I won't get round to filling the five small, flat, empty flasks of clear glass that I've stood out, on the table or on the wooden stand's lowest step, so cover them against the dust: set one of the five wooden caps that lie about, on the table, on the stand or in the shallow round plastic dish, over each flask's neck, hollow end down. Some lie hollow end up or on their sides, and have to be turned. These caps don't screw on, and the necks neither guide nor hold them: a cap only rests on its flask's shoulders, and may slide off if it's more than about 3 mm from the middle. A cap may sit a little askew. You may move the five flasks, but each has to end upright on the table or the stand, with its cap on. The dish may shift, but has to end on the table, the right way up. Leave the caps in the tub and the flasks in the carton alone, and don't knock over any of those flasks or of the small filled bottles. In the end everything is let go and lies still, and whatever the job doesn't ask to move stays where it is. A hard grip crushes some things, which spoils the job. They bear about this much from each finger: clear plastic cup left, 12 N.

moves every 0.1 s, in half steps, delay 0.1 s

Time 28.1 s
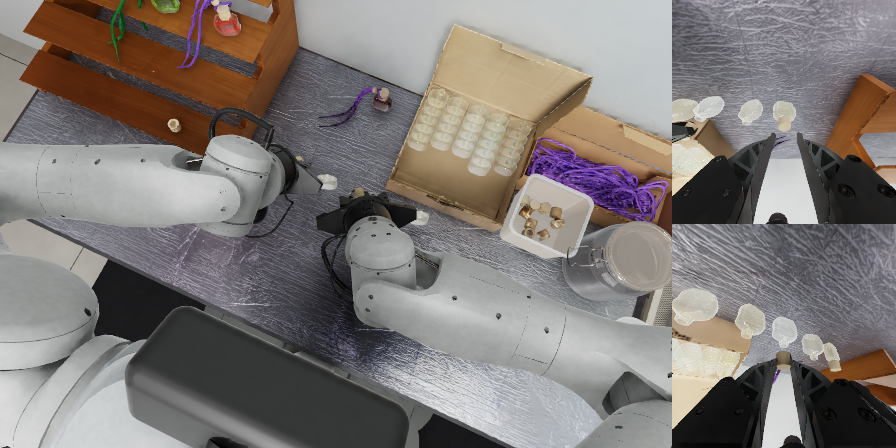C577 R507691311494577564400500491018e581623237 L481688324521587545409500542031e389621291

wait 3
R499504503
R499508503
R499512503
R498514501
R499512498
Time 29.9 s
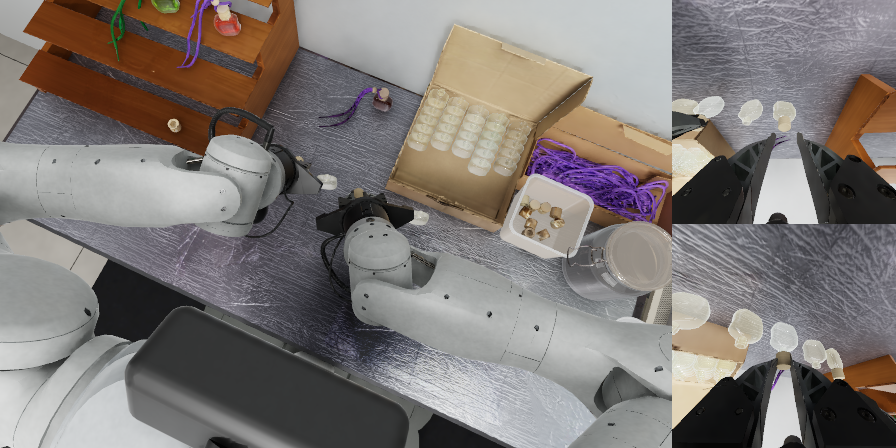C577 R507695312494576565400501491018e580625237 L481688324521587545409500542031e389621291

R498510496
R499508498
R499504498
R501504497
hold
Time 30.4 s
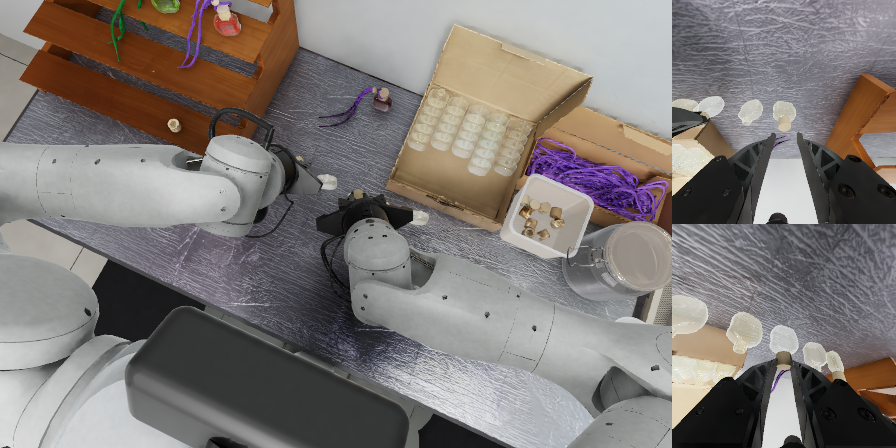C577 R507696312494576564400501490018e580625237 L481688324521587545409500542031e389621291

hold
hold
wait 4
R500500500500500500516
R500500500500500500516
R500500500500500500511
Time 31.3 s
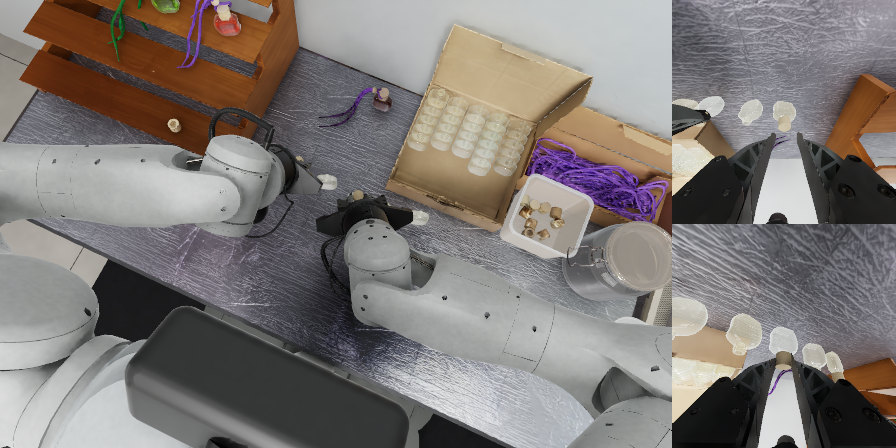C577 R507697312494576564400500490031e580625237 L481688324521587545409500542031e389621291

hold
hold
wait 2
R499490494
R499480489
R496472486
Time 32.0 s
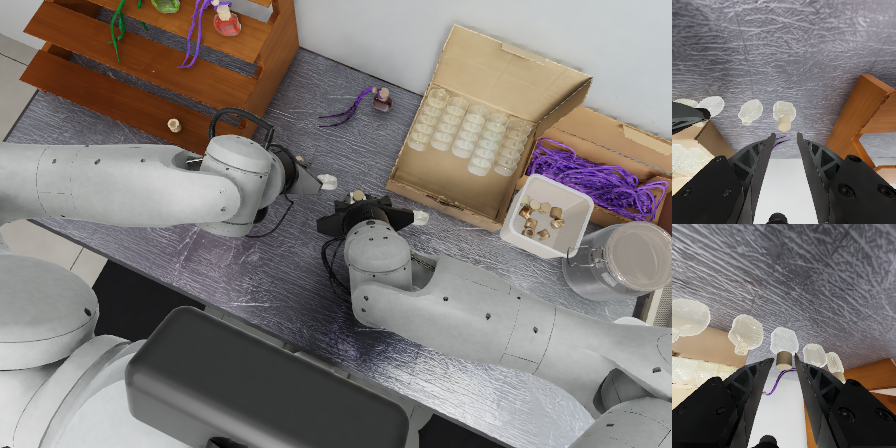C577 R507696310494577564400500491033e580625236 L481688324521587545409500542031e389621291

R495468489
R495468489
R496474491
R495476489
R493474485
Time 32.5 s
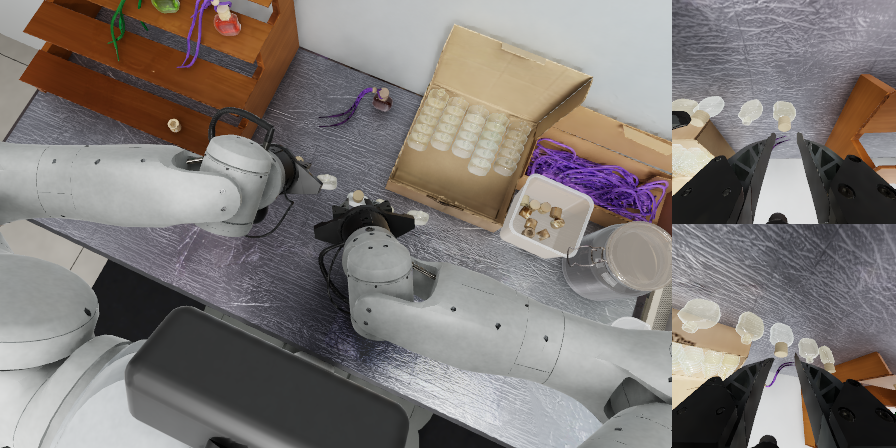C577 R506690307494577564400500491033e582624235 L481688324521587545409500542031e389621291

R491472485
R489474485
R488474484
R491478486
R493486494
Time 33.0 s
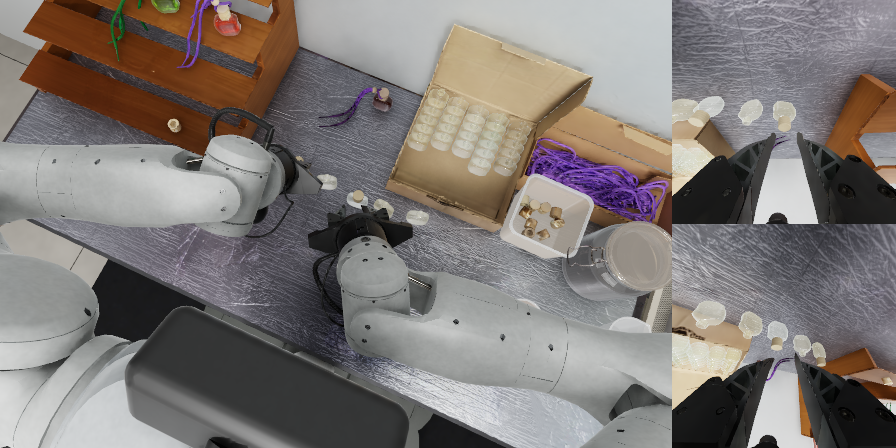C577 R504685302494577564400500491033e582623235 L481688324521587545409500542031e389621291

R498494501
R499494503
R499494503
R499496503
R498496501
R498496501
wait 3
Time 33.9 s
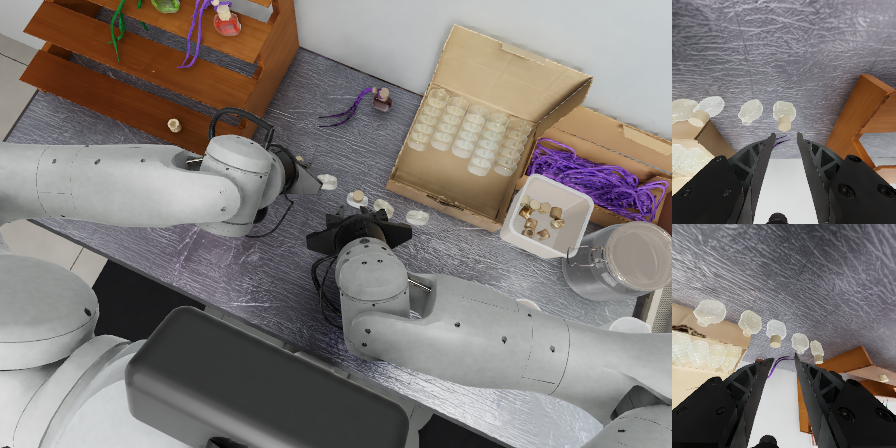C577 R504684302494577564400500491033e583623234 L481688324521587545409500542031e389621291

hold
R513506499497500499500e506494495
R546520494493500494500e520480482
R595538487487500486500e540460462
R640554474480502481500e550442441
R675556458474506481500e554430422
R693550437468512484500e549422402
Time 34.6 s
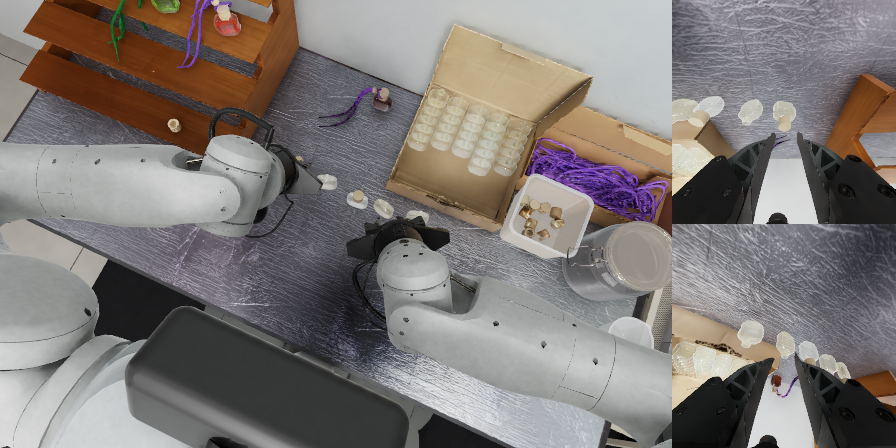C577 R524692298500584555401508489033e590614225 L481688324521587545409500542031e389621291

R696538413464518490500e537422390
R681526396464524499500e523428383
R655514388469528505500e509436381
R621504391475530512500e495450390
R586500400481528516500e486464403
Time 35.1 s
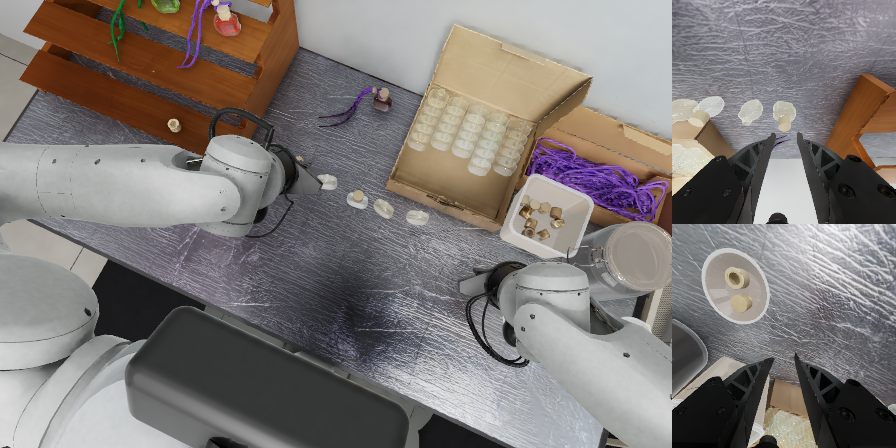C577 R569699271507597524400506506033e597596197 L481688324521587545409500542031e389621291

R558496425486524513500e483476426
R531498453493516508500e489488457
R512500483499506503500e494494483
R505502496
hold
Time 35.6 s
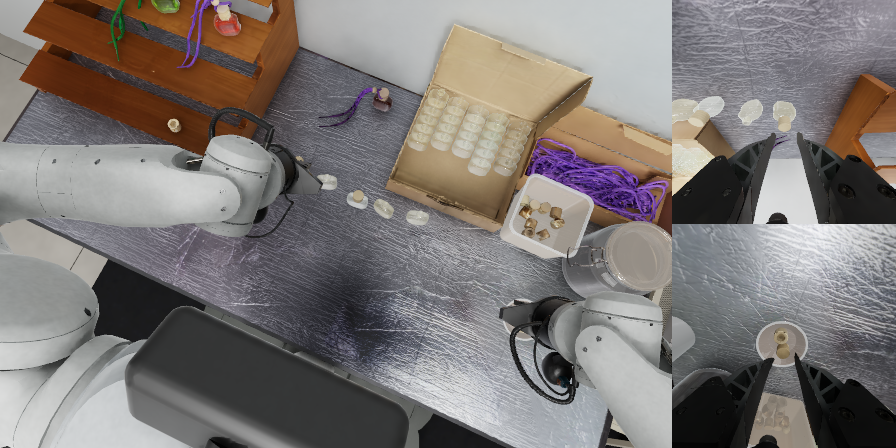C577 R576699260503598518401500516033e595592185 L481688324521587545409500542031e389621291

hold
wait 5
R500506500500500500492
R500510500500500500492
R499512498498500501495
R499512498
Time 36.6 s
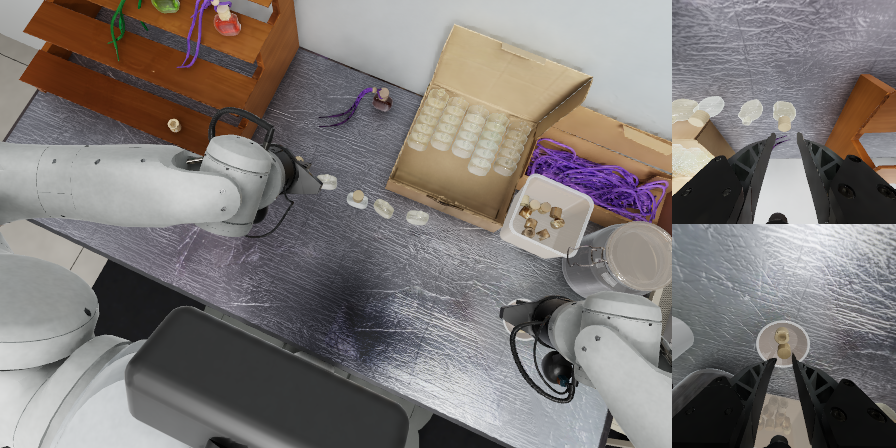C577 R577700261503598518401500517026e595592185 L481688324521587545409500542032e389621291

R497510499
R497510499
R499510498
R499510498
R499508498
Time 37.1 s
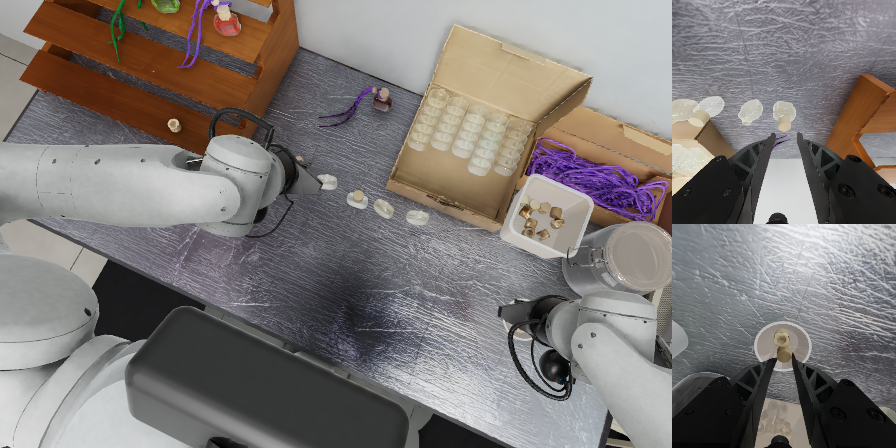C577 R577702261503598517401500517025e595593187 L481688324521587545409500542032e389621291

R497508499
R497510499
R499508498
R499508498
R499510498
